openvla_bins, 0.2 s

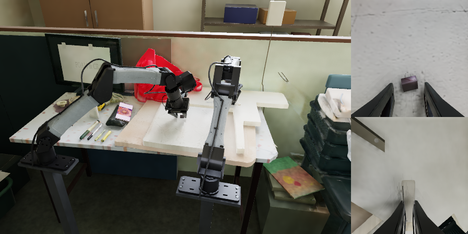R 298 -79 1265, 25 66 71, 63 -66 40, 12. L 26 -9 1143, 22 57 79, 96 2 -28, 40. Camera 630, 1 -86 -50

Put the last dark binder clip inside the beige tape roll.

128 128 128 128 128 128 17 130 129 130 128 128 128 102
